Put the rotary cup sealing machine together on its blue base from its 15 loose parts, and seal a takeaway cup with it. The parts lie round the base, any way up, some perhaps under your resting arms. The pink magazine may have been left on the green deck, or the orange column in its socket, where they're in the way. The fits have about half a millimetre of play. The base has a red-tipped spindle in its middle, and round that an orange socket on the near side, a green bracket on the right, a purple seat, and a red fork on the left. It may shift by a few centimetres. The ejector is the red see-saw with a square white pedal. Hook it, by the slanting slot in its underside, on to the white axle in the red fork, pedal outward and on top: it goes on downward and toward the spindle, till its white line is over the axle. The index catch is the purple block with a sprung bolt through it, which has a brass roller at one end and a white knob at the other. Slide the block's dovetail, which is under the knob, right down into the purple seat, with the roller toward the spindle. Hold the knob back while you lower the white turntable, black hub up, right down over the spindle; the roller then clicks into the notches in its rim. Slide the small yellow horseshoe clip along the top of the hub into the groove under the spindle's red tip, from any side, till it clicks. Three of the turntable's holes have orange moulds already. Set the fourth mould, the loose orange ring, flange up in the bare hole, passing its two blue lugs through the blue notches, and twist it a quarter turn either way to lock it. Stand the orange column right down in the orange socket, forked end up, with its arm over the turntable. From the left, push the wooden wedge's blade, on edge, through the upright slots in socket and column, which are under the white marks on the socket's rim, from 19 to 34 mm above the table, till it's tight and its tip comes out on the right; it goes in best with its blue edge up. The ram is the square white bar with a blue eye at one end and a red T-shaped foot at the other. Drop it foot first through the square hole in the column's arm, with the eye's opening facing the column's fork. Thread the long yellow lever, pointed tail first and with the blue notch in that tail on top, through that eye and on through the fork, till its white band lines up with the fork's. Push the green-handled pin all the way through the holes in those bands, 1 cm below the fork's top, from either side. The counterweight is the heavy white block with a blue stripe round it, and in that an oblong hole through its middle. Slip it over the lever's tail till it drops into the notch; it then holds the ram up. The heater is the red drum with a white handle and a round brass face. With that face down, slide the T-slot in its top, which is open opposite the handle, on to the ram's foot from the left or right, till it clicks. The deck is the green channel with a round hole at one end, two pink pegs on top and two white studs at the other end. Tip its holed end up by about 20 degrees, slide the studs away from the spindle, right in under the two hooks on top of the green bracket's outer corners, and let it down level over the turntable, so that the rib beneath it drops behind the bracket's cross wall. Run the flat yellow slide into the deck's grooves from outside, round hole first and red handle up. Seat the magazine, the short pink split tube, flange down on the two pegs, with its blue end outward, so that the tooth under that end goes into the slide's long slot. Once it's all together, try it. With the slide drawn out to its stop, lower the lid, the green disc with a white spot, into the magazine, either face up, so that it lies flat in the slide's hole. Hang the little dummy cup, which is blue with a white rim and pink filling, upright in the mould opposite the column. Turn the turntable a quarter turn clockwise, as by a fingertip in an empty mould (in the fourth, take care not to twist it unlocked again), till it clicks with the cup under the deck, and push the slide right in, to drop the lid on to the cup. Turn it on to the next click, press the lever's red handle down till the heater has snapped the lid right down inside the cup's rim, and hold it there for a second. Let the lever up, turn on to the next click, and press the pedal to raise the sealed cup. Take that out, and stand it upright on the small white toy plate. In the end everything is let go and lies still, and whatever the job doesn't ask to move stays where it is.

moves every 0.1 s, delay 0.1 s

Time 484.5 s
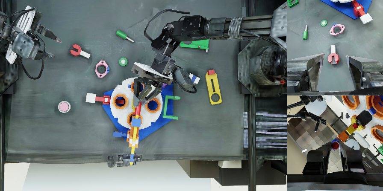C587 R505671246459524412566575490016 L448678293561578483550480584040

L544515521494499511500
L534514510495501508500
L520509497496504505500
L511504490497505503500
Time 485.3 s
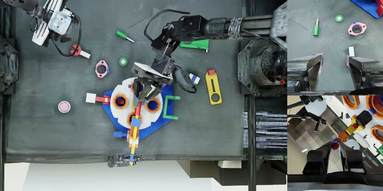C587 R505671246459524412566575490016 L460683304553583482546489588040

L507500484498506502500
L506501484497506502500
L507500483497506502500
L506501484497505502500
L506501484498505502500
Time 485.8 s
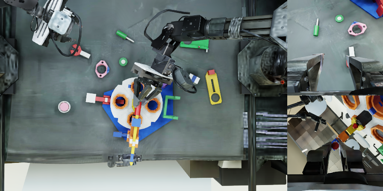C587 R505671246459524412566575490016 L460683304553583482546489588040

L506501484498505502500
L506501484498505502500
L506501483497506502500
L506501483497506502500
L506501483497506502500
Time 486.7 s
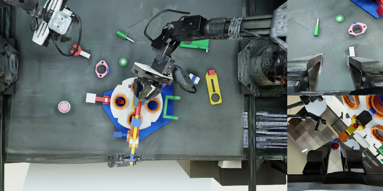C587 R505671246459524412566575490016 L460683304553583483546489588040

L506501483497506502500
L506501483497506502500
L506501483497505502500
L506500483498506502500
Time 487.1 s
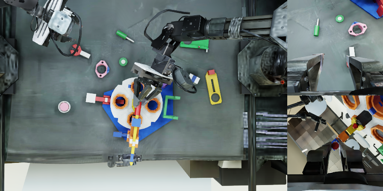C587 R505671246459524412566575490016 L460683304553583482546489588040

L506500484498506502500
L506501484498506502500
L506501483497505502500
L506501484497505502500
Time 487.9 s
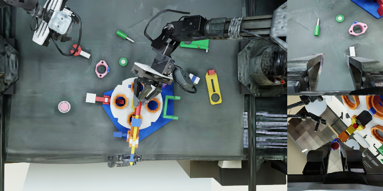C587 R505671246459524412566575490016 L460683304554583483546489588040

L506500483497505502500
L506500484498505502500
L506501484498505502500
L506501484498506502500
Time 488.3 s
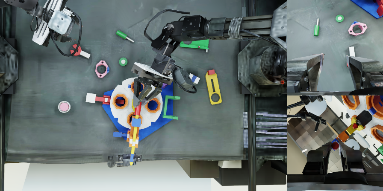C587 R505671246459524412566575490016 L460683304553583483546489588040

L506500483497506502500
L506500483497506502500
L507500483498505502500
L507500484498505501500
L507500484498506501500
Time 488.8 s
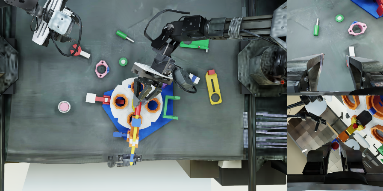C587 R505671246459524412566575490016 L460683305553583483546489588040

L506500483497506502500
L506501483497506502500
L506501484498505502500
L506501484498505502500
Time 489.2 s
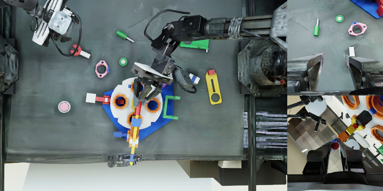C587 R505671246459524412566575490016 L460683304553583482546489588040

L506501484498506502500
L506501483497506502500
L506501483497506502500
L506500483497505502500
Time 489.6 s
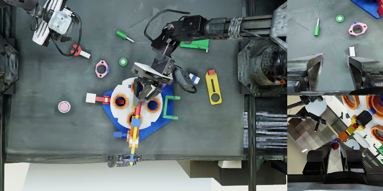C587 R505671246459524412566575490016 L460683304554583483546489588040

L506500483498505502500
L505501484498506502500
L488488479501506501500
L470475475505506501500
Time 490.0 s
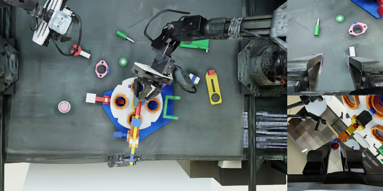C587 R505671246459524412566575490016 L459682304554583483546488588040

L460475474507505501500
L460483477507504502500
L462489480507503503500
L461494483507502504500
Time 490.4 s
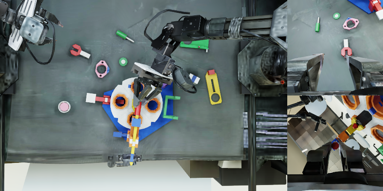C587 R505671246459524412566575490016 L447673301556582493545477586040

L461496485507501504500
L463499487506500504500
L474502489504500504500
L478505491503500505500
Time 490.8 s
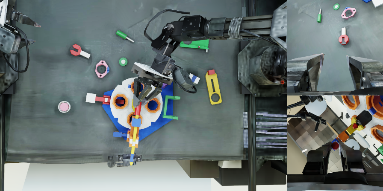C587 R505671246459524412566575490016 L433669299557582505541467585040

L480506492503500504500
L482506492502500504500
L485506493501500504500
L488506493500501504500
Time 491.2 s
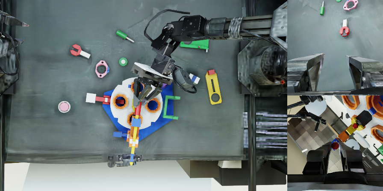C587 R505671246459524412566575490016 L426669299557581513537461584040

L490506493499501504500
L492505493499501504500
L493505493499501504500
L492506493499502505500
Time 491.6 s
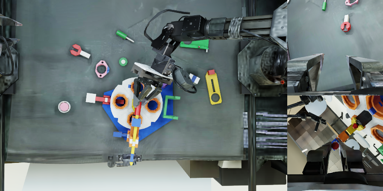C587 R505671246459524412566575490016 L422669300557580519533457584040

L493506492499503505500
L497505492498503504500
L500505492497503504500
L501505492497504504500
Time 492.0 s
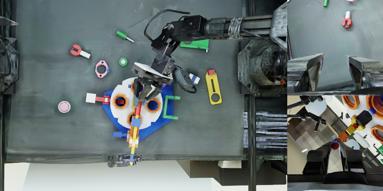C587 R505671246459524412566575490016 L420669300556580521532456584040

L501505491497505505500
L501505491497504504500
L502505492497504504500
L502505491496505504500
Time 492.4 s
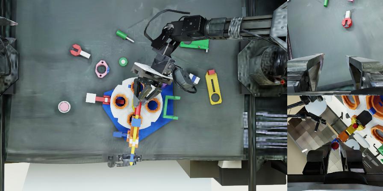C587 R505671246459524412566575490016 L420669300556580521531456584040

L502505492496505504500
L501505493497504504500
L501505493497503505500
L501505492497504505500
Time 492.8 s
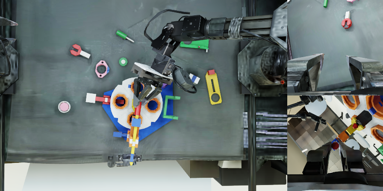C587 R505671246459524412566575490016 L420669300557580521532456584040

L502505491496505505500
L502505492496504504500
L502504493497504504500
L502504493497504504500
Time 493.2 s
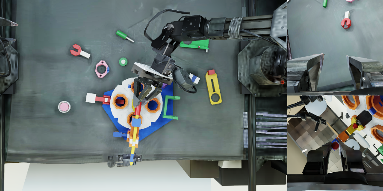C587 R505671246459524412566575490016 L420669300557580520532456584040

L502505493497504505500
L502504493497504504500
L502504492497504504500
L502505492496504504500
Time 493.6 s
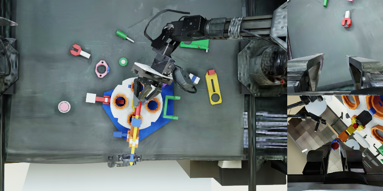C587 R505671246459524412566575490016 L420669300556580521532456584040

L502505492497504504500
L502505492497504504500
L502504492497504504500
L502504492497505504500
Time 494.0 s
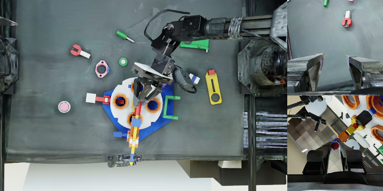C587 R505671246459524412566575490016 L420669300556580521532456584040

L502504492496504504500
L502504492496504504500
L501504493497504505500
L501504493497504505500
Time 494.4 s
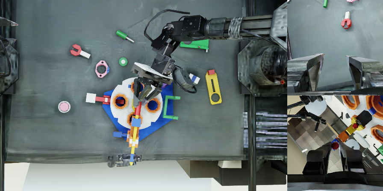C587 R505671246459524412566575490016 L420669300557580521532456584040

L502504493497504505500
L502504492497504504500
L502505492496504504500
L502504492497504504500
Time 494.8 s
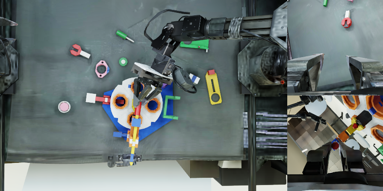C587 R505671246459524412566575490016 L420669300556580521532456584040

L502504493497504504500
L502504492497504504500
L502504492497504504500
L502504492497505504500
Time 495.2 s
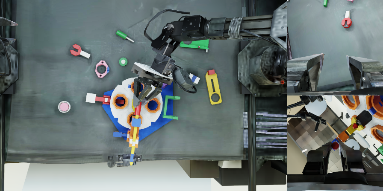C587 R505671246459524412566575490016 L420669300556580521531456584040

L503504492497505504500
L502504493497504504500
L502504493497504504500
L502504493497504504500
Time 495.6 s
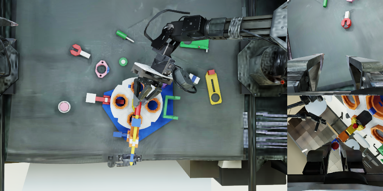C587 R505671246459524412566575490016 L420669300557580521532456584040

L502504493496504504500
L502504493497504504500
L501505493496503505500
L502505492496504505500
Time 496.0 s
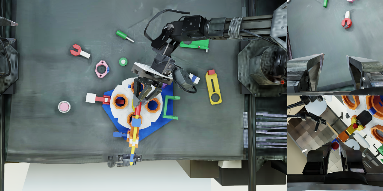C587 R505671246459524412566575490016 L420669300557580521532456584040

L502505492496504504500
L502504492496504504500
L502504492497504504500
L502504492497504505500
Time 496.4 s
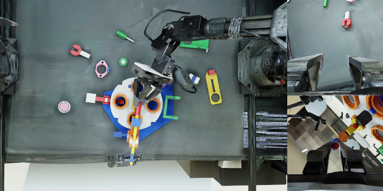C587 R505671246459524412566575490016 L420669300557580521532456584040

L502504492497504504500
L502504492497505504500
L502504493497504504500
L502504493497504504500
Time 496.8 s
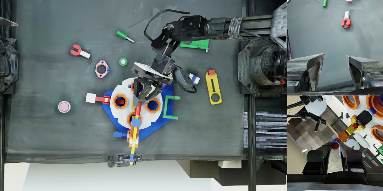C587 R505671246459524412566575490016 L420669300556580520532456584040

L502504493497504504500
L502504493497504504500
L511509494495505503500
L520514495494506502500
L526521492491508503500
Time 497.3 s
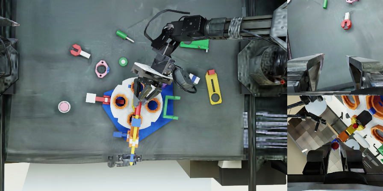C587 R505671246459524412566575490016 L422670300558579519533456584040

L527524489489509505500
L524523487489509506500
L515516487491507505500
L512515486492507505500
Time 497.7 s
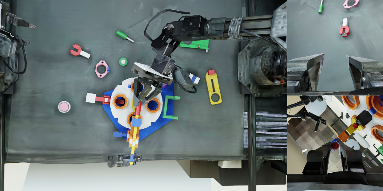C587 R505671246459524412566575490016 L430675300558581511537462585040

L511516486493507505500
L511517486493507505500
L510515486494506505500
L509513486494506505500
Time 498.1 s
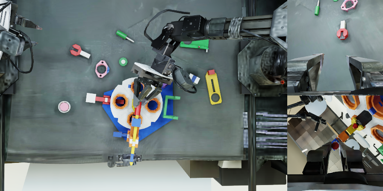C587 R505671246459524412566575490016 L433679300557582506538467586040

L508512485494507505500
L507513485494506505500
L507513485494506505500
L506511485495506504500
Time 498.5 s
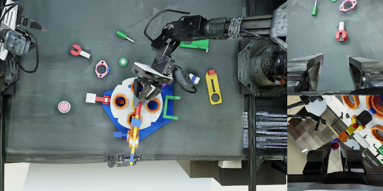C587 R505671246459524412566575490016 L435681300557582503539470587040

L505509485496506504500
L503507486496506504500
L502506485496506504500
L502506486497506504500
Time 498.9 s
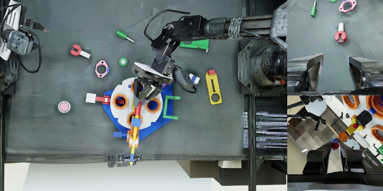C587 R505671246459524412566575490016 L436682300557582502540471587040

L502506486497506504500
L501506486497506504500
L501506486497506505500
L501506486497506505500
L501506486497506504500
L502506486496506504500
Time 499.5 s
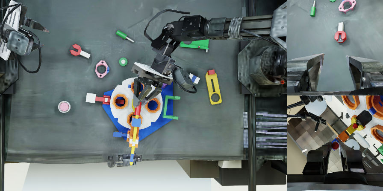C587 R505671246459524412566575490016 L436682300556583502540470587040

L502506486496505504500
L501506486496505504500
L501506487497505504500
L502505487497505504500
L502505487497505504500
L501506486496505504500
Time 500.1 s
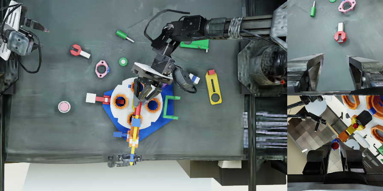C587 R505671246459524412566575490016 L436682300556582502540470587040

L502505486496505504500
L501505486496505504500
L501506486497506504500
L501505487497506504500
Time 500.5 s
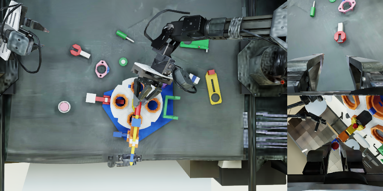C587 R505671246459524412566575490016 L436682299556583502540471587040

L501505486497505504500
L501505487497505504500
L502505487497505504500
L502505487497505504500
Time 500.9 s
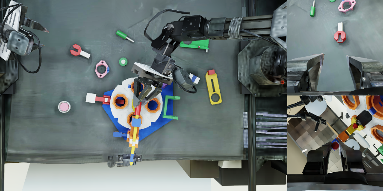C587 R505671246459524412566575490016 L436682300556583502540470587040

L502505487497505504500
L502505486496506504500
L502505486496506504500
L502505486497505504500
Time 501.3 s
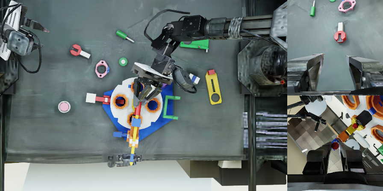C587 R505671246459524412566575490016 L436682299556583502541471587040

L502505487497505504500
L502505487497505504500
L502505486497506504500
L502505487497506504500
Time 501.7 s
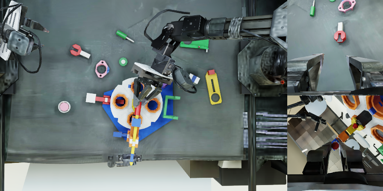C587 R505671246459524412566575490016 L436682300556583502540471587040

L502505487497506504500
L502505487497505503500
L502505486497505504500
L502505486497506504500
